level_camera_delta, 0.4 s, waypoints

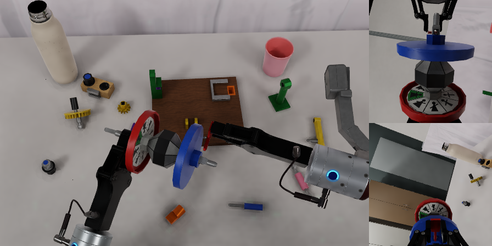R 49 515 294, -93 6 37, 18 94 29, 15. L -88 543 289, 32 -33 89, 18 94 29, 20. Camera 774, 0 86 51, 100 0 0

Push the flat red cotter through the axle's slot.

R497503495498496499485 L500500500500500500480
